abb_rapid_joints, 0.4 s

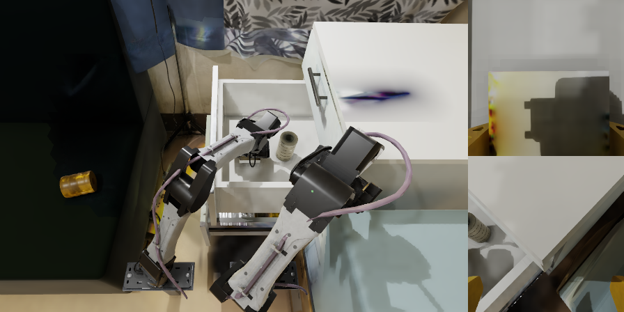R joints -43 60 102 -86 3 2, 142 -304 643, 49 -52 -70, -72 -69 1, 93. L joints -41 125 104 -50 -17 -39, 410 -127 340, 43 2 -90, 3 -100 -1, 75. Camera -149 -45 1164, 55 -3 -84, -1 -100 2
T_ROB_R: MoveAbsJ [-43.1,59.9,101.8,-86.5,2.8,1.9], vmax, fine, tool0;
T_ROB_R: g_MoveTo 92.9;
T_ROB_L: MoveAbsJ [-40.8,125.1,104.1,-50.1,-17.1,-39.4], vmax, fine, tool0;
T_ROB_L: g_MoveTo 74.6;

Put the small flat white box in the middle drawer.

T_ROB_R: MoveAbsJ [-43.1,59.9,101.8,-86.4,2.8,1.9], vmax, fine, tool0;
T_ROB_R: g_MoveTo 93.6;
T_ROB_L: MoveAbsJ [-40.3,126.3,100.8,-45.3,-16.0,-37.6], vmax, fine, tool0;
T_ROB_L: g_MoveTo 69.4;
